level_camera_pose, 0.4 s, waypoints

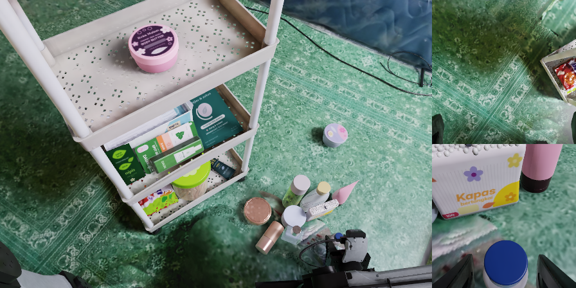R 340 909 205, -5 49 87, 100 0 5, 48. L -442 456 285, -1 89 46, 100 -2 6, 98. Camera 945, 0 87 49, 100 0 0
R585727301495549587600500505048 L390614321499589546600498506098

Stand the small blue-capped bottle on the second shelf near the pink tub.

R585727301495549587600500505038
